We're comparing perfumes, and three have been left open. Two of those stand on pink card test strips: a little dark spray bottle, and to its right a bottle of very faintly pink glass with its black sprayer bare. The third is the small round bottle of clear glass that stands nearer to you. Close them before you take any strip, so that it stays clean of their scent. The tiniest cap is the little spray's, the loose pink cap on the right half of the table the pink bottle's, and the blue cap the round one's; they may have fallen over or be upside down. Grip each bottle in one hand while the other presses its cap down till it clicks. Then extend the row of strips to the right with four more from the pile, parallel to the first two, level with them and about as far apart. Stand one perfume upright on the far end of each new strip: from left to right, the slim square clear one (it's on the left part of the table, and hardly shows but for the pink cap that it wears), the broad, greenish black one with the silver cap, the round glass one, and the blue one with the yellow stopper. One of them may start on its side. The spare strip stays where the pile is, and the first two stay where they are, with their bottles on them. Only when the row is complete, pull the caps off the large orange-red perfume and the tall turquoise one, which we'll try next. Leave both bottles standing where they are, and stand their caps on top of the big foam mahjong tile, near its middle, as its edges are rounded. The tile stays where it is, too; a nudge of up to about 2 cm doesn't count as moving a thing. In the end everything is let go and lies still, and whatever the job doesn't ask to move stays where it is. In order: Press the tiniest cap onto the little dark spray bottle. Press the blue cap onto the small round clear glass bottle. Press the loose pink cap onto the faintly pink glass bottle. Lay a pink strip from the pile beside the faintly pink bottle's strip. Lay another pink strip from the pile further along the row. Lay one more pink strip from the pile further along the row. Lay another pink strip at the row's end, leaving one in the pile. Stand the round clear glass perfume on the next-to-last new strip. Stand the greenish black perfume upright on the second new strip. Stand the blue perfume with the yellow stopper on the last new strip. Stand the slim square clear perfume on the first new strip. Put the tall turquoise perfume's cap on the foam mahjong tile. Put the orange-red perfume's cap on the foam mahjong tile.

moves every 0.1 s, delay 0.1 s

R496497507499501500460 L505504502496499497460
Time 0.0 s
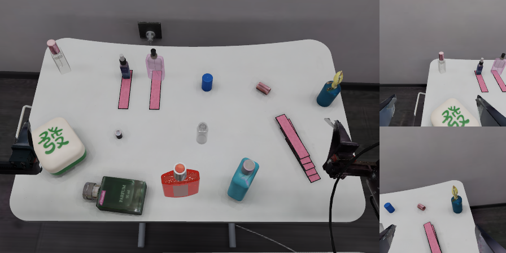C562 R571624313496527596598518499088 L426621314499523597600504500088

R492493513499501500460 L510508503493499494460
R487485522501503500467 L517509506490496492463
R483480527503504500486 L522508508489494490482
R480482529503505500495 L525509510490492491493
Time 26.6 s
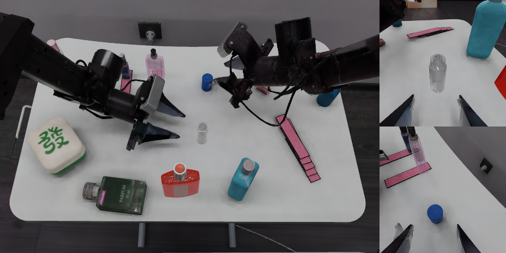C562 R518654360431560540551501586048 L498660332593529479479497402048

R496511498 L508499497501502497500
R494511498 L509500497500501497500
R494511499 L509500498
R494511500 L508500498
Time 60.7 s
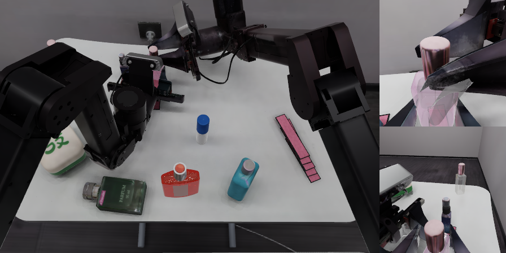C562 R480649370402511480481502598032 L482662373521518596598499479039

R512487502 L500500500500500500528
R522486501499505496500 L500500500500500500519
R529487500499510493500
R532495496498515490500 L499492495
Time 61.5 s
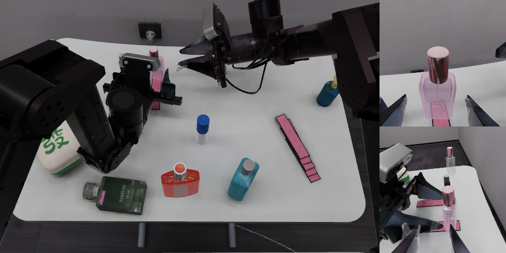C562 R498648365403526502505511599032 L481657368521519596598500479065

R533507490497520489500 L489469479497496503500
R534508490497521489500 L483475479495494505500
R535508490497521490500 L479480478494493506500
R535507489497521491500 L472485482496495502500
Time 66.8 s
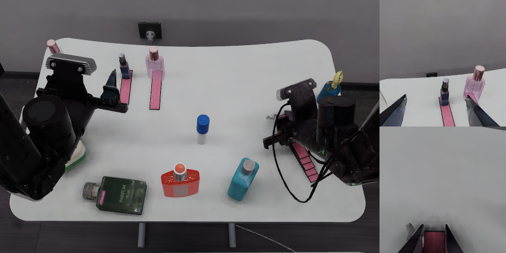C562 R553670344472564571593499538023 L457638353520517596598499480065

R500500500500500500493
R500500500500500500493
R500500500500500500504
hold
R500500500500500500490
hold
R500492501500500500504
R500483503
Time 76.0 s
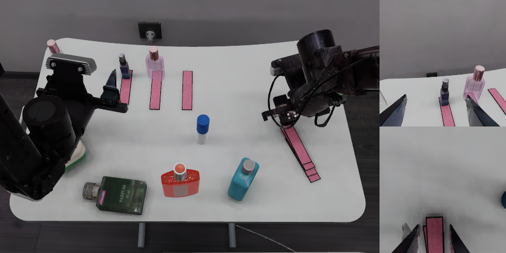C562 R556663340493596526596499529032 L457638353520517596598499480065

R498501496
R499501496
R499501497
R499501498
hold
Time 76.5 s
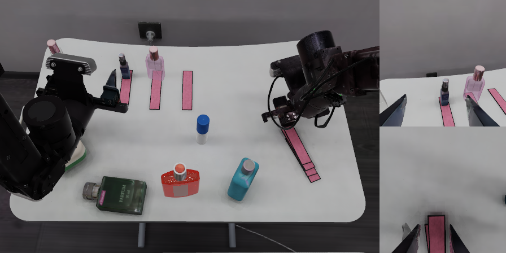C562 R555664339492596525595500530032 L457638353520517596598499480065

hold
R500506501
R500510502500499500500
R500510503
R500508503
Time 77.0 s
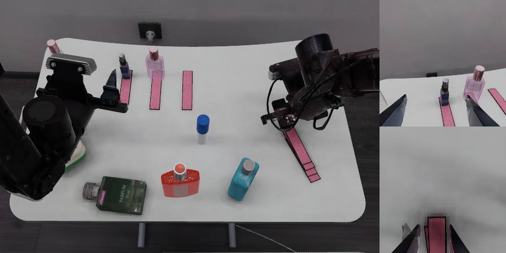C562 R555666339492597524595500531032 L457638353520517596598499480065

R499507503
R499508503
R499505503
R500505503500499501500
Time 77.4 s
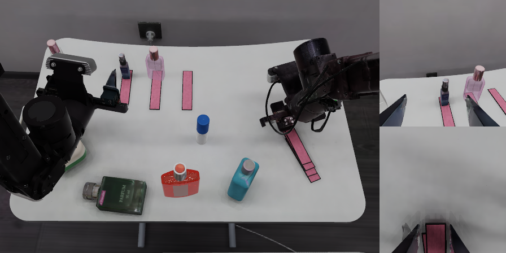C562 R555669339492597524595500531032 L457638353520517596598499480065

R500506503
R500504503
R499501504
R499499503501500500484
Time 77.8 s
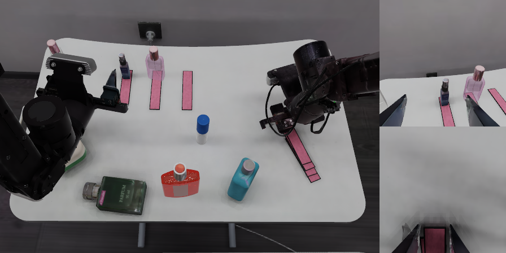C562 R555671339491597523595501532032 L457638353520517596598499480065

R499499503501500500484
R500499503501500500490
R500499503501500500494
R500499502501500500494
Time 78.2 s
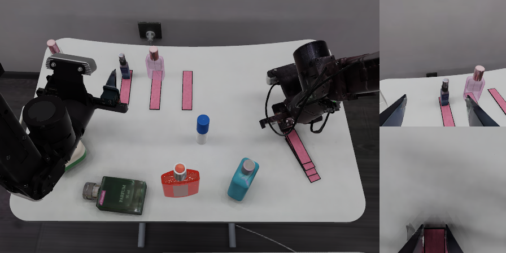C562 R555671340491597523595501532023 L457638353520517596598499480065

R499500501501500500494
R500500501501500500504
hold
hold
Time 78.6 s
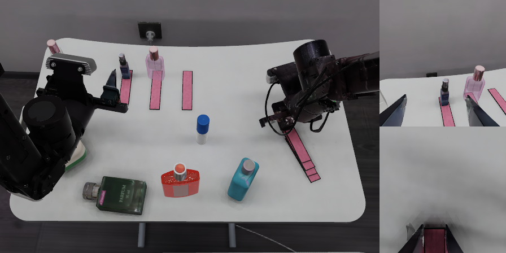C562 R555671340491597524595501532023 L457638353520517596598499480065

hold
R500492501
R499484503
R491480510500505497500
R482482516501510495500
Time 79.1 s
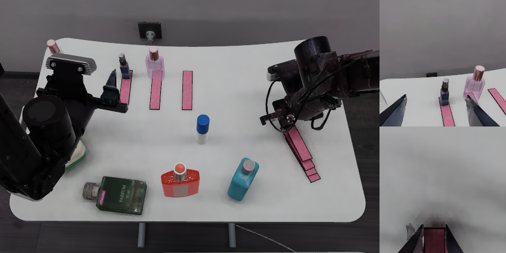C562 R554668341491597525595501532023 L457638353520517596598499480065

R475489517501513495500
R474495516501514496500
R475498518500512497500
R474498521499510499500
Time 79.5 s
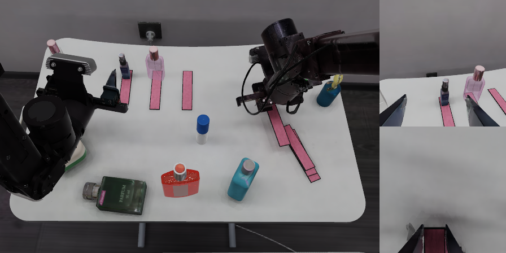C562 R544664348499596528598495520023 L457638353520517596598499480065

R476499522497507501490
R476500521496505502490
R476501521496504503504
R474502521496503504500
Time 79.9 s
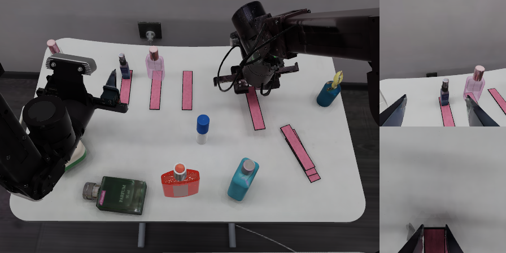C562 R534663358500597526599496513023 L457638353520517596598499480065

R475502523497505503500
R477501523498506502490
R486501513498505501490
R489501511499505500504
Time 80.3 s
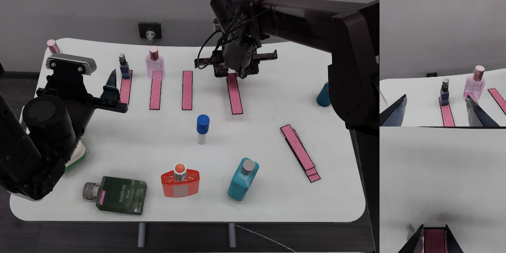C562 R525665367498597524600500508023 L457638353520517596598499480065

R489501514500506500500
R488500516502507500500
R493500509501505500490
R496504505500504499490
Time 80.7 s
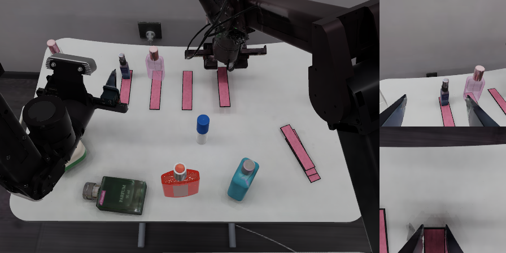C562 R520665372498597524600501502023 L457638353520517596598499480065

R498507505500503499504
R498508504
R498506504
R498503504501502499490
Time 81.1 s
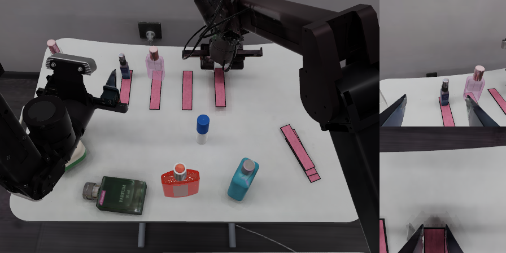C562 R519668373499597524600501500023 L457638353520517596598499480065

R499503502
R500505501501501499504
R500506502
R501505501
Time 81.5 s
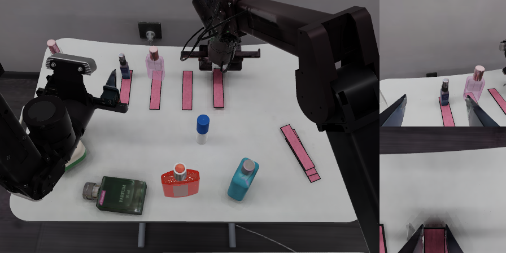C562 R518670374499597525600501499023 L457638353520517596598499480065

R501502500501501500490
hold
R501500501501501500504
hold
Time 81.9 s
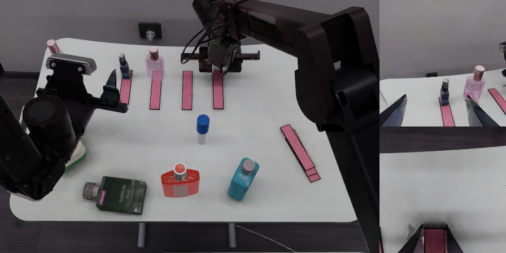C562 R518671374499597525600501499023 L457638353520517596598499480065

hold
R501500501500500500490
hold
R500500500500500499514
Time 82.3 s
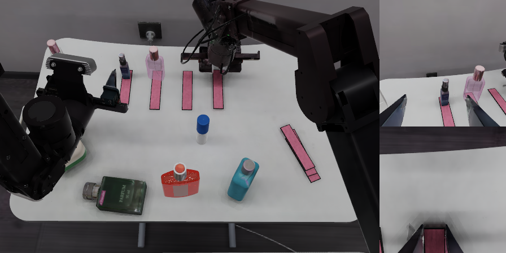C562 R518671374499597525600501498023 L457638353520517596598499480065

R500500500500500500512
R501500500500500500508
hold
R499491498
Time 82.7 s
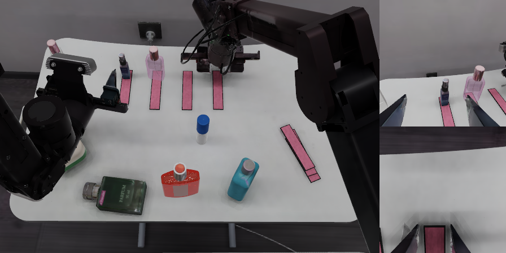C562 R518671374500597525600501498033 L457638353520517596598499480065

R500482497
R503472492
R504463490500499500500
R512473483500496500500
R520486476499493499500
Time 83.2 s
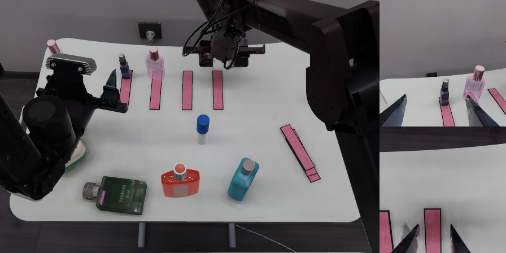C562 R520663371500597525600500499033 L457638353520517596598499480065

R524494475500491500500
R525494478501490501500
R524493479502490502500
R523494478502490501500
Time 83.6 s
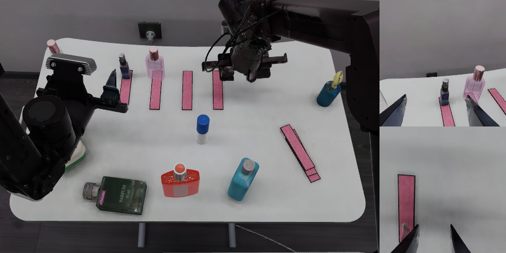C562 R531661361499597522600499508033 L457638353520517596598499480065

R522495477502490501500
R521495477502490501500
R521496476502490502500
R522497476502490501500
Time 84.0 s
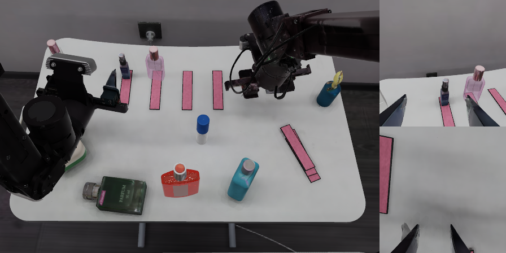C562 R541660351496597523598499519033 L457638353520517596598499480065

R522497476502490501500
R519497478502490501500
R511497486502493501500
R508498489502494501500
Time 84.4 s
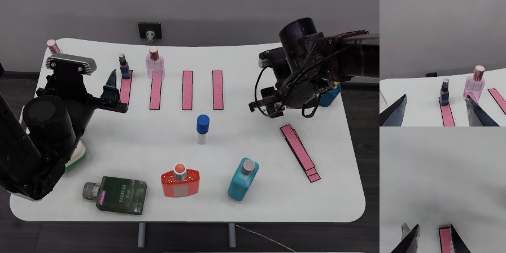C562 R550660341494597523596499528033 L457638353520517596598499480065

R508499489502494502500
R509499488501495502500
R507499491501495501500
R503499495501496501500
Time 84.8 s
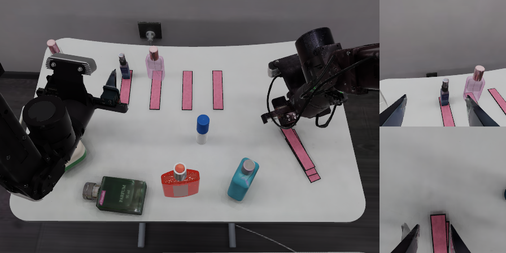C562 R554660337492597524594499533033 L457638353520517596598499480065

R500502498501497501500
R498504500
R498506501
R498508501
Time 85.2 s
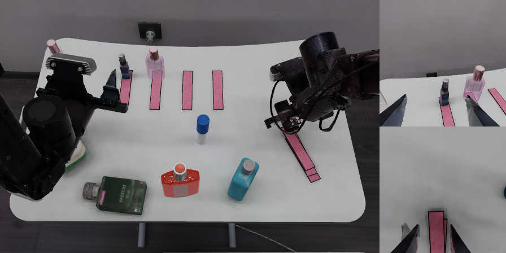C562 R555661336492597524593499536033 L457638353520517596598499480065

R499509500
R498506500
R498502500
R497501500
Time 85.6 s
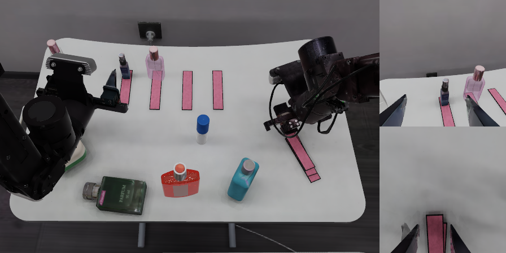C562 R555664336492597524593499536033 L457638353520517596598499480065

R498501499
R498501499
R497500499
hold
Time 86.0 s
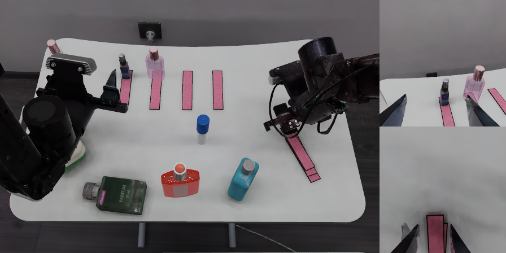C562 R555664336492597524593499536033 L457638353520517596598499480065

hold
hold
hold
R500506501
R500511502500499501500
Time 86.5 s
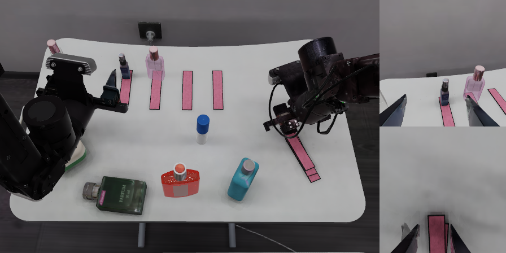C562 R555664336491597524593500536033 L457638353520517596598499480065

R499511502
R499508502
R499507502
R500508502500499500500
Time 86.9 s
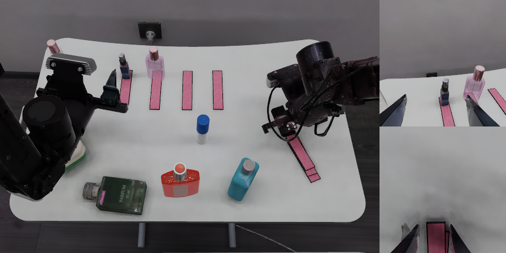C562 R555667336490597524593501537033 L457638353520517596598499480065

R500507501
R499506501
R499506502
R500504501
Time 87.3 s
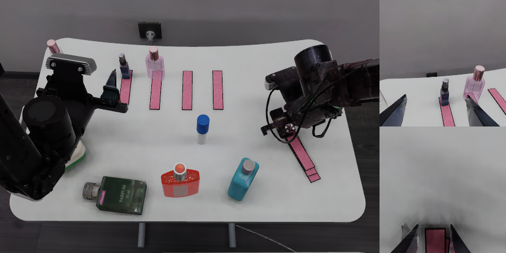C562 R555670337490597524593501538033 L457638353520517596598499480065

hold
R500501500501499500482
R500501500500499500482
R500500500500500500490
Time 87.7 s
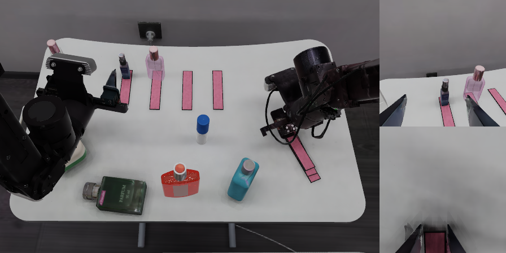C562 R554671337490597524592500538027 L457638353520517596598499480065

R500500500500500500493
R500500500500500500493
R500500500500500500493
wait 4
R500492502
R499484504
R493477509502503499490
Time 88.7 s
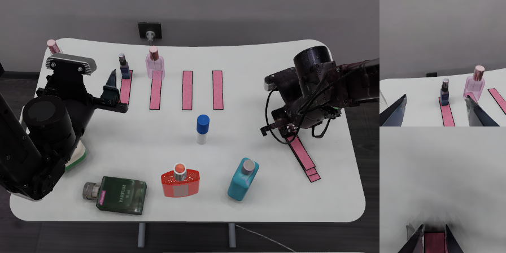C562 R554670337490597524592501539023 L457638353520517596598499480065

R487474514503505498490
R484481521502507498504
R485488527501509499500
R487496530499510500500
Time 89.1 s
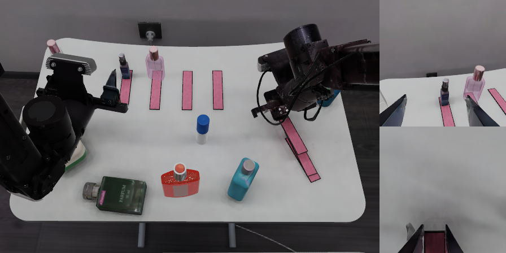C562 R550662343491596527594499535023 L457638353520517596598499480065

R487499530498509500490
R487499530498509500490
R486500530498510500504
R487502530498511500500
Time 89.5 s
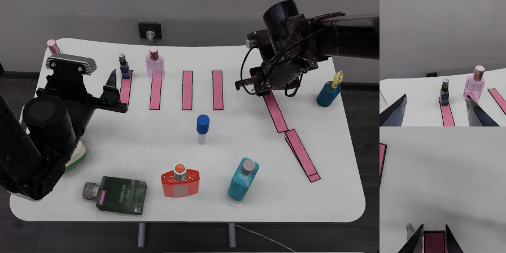C562 R543661357493596527597500524023 L457638353520517596598499480065

R488503530498512500490
R494502517499508500490
R496503515499509500504
R496504518499510499500
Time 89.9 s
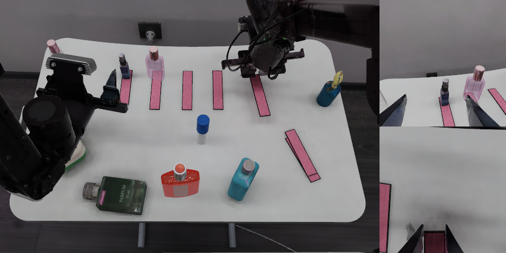C562 R538663367495596526599502513023 L457638353520517596598499480065

R496504520500511499490
R498502510499507499490
R500505506500505499504
R500508505500504499500
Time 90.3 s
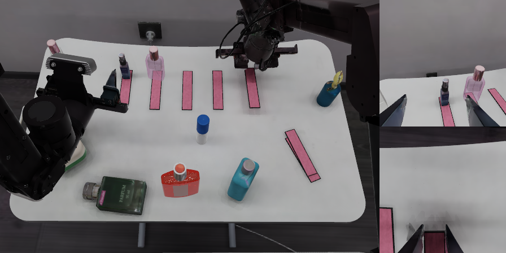C562 R536665372498597525600502503023 L457638353520517596598499480065

R500509506500504499490
R499506506501503499490
R500503505501502499504
R500504503
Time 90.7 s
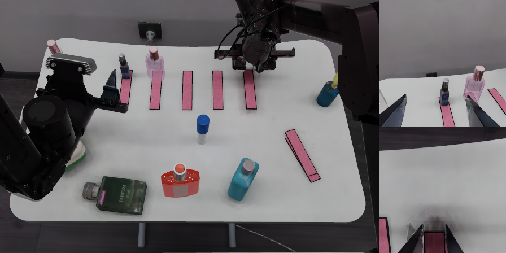C562 R536668373499597524600502499023 L457638353520517596598499480065

R500505503501501499490
R501506502
R501505502501501499504
R501501502
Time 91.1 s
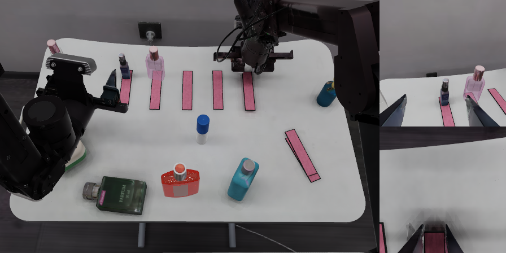C562 R536671374499597524600502499023 L457638353520517596598499480065

R501500502501501499490
hold
R501499501501500499504
hold
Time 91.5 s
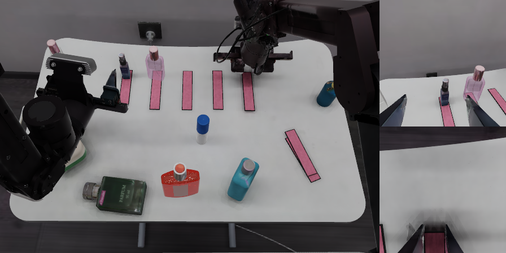C562 R536671374499597525600502499023 L457638353520517596598499480065

R501499501501500499490
hold
R500499500500500500504
hold
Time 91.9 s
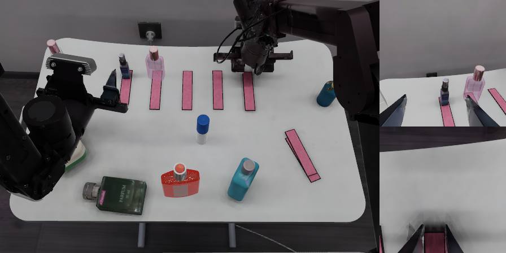C562 R536671374500597525600501499023 L457638353520517596598499480065

R500499500500500500514
R500499500500500500511
R500499500500500500507
hold
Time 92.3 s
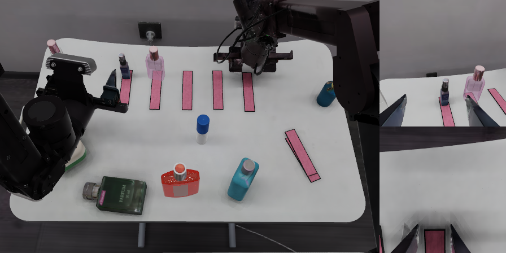C562 R536671374500597525600501499033 L457638353520517596598499480065

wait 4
R500492499
R499484497
R500474495
R501470492
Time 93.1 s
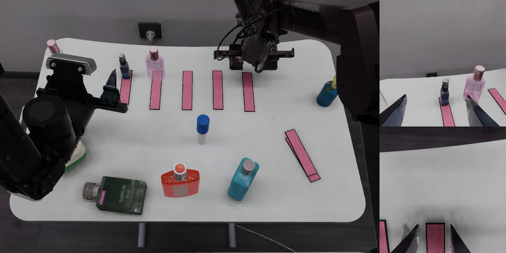C562 R536667374500597525600501499033 L457638353520517596598499480065

R507475483500498500500
R512482475499495499500
R515489472499493499500
R515492474500492500500
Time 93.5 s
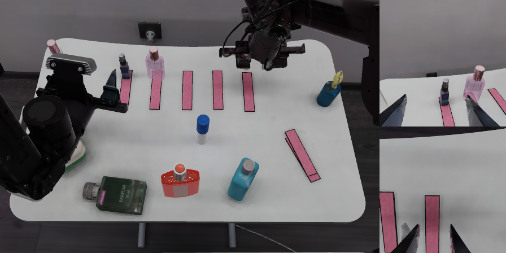C562 R539658366500597525600500502033 L457638353520517596598499480065

R515495473501492501500
R515497473501491501500
R514499473501491500500
R514500473501491500500
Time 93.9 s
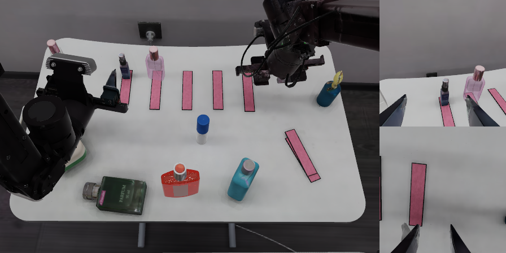C562 R545656356498597524599500510033 L457638353520517596598499480065

R514503473502491500500
R513504473502491501500
R514506473501491501500
R512507476501492501500
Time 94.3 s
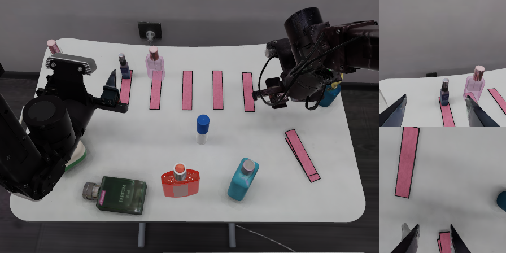C562 R552656343496597525598499521033 L457638353520517596598499480065

R507506484501494501500
R505506488501495501500
R505507489501495501500
R505508488501496501500
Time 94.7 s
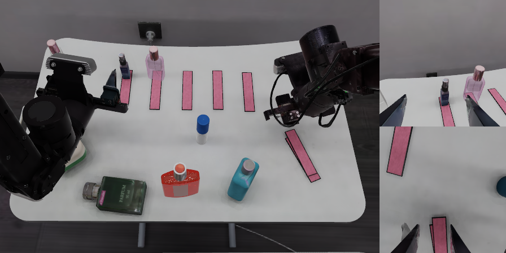C562 R556658336494597525596499528033 L457638353520517596598499480065

R504506491501497501500
R501504495
R500505499
R499508501
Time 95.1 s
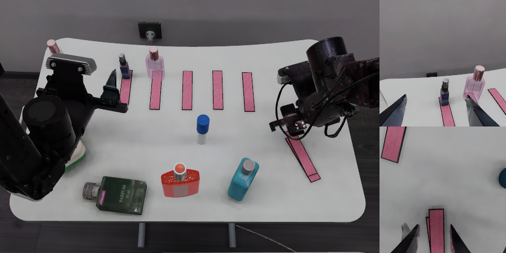C562 R558660333493596525595499530033 L457638353520517596598499480065

R499510501
R499511500
R499511500
R499508500
